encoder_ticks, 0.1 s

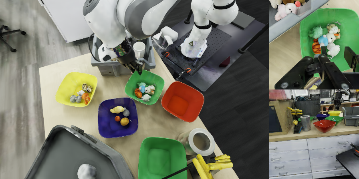R joints 0 19 -9 -95 14 96 -30, 569 -27 189, -26 23 -94, -25 92 30, 38. Camera 818 226 703, -30 -32 -90, -73 69 0
2044,2260,1950,969,2208,3136,1704,38

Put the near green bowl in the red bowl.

2018,2368,1952,1098,2210,3069,1652,38
